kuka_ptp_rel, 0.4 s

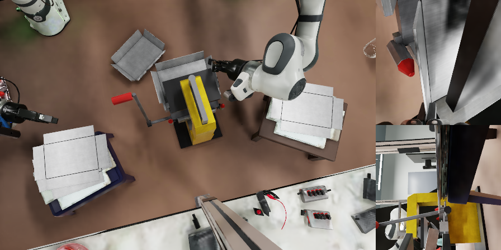R joints -19 28 -8 -128 90 87 -65, 549 -490 182, 40 91 -2, -4 0 -100, 31. L joints -15 38 -8 -81 -39 86 -10, 481 140 226, -65 -48 -58, 15 -84 53, 3. Camera 872 -43 1078, -20 5 -98, 23 97 0

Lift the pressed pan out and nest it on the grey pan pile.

R: PTP_REL {A1 0.02, A2 0.04, A3 -0.04, A4 -0.02, A5 0.16, A6 -0.03, A7 0.11}
R: GRIP(31.2)
L: PTP_REL {A1 -0.61, A2 -8.30, A3 -1.07, A4 -12.47, A5 -2.40, A6 2.79, A7 1.09}
L: GRIP(0.0)
